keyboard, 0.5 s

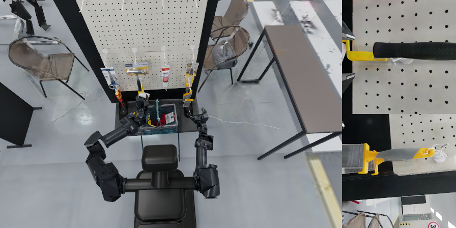R 203 1290 726, -24 1 97, 96 11 24, 107. L -199 1178 760, -8 18 98, 100 0 8, 49. Camera 1505, 1 89 46, 100 -1 0

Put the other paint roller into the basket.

L> a2 f2 w16
